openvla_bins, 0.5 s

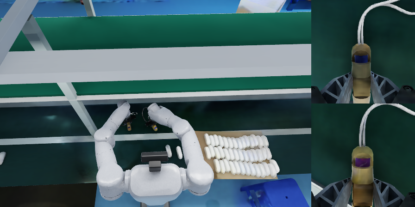R -20 177 1513, -6 49 87, 83 -47 32, 22. L -222 170 1513, 0 53 85, 97 -19 12, 21. Camera 1390, 0 -55 -83

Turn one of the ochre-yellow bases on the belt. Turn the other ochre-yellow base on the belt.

121 128 128 127 161 189 37 117 125 130 131 162 183 44
